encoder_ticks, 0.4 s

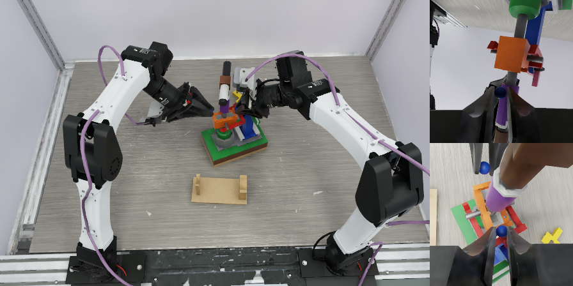R joints 22 94 79 -28 -44 -48, 365 -55 214, 23 84 -49, 96 -14 23, 13. L joints -20 120 115 -80 44 -108, 356 30 210, -19 -67 -71, 98 -11 -16, 13. Camera -182 16 959, 51 -1 -86, -3 -100 -1
2293,3118,2948,1727,1551,1501,13,1824,3417,3352,1138,2549,814,13

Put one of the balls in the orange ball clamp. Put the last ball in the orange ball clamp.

2321,3117,2939,1759,1599,1530,0,1808,3442,3359,1161,2550,797,0
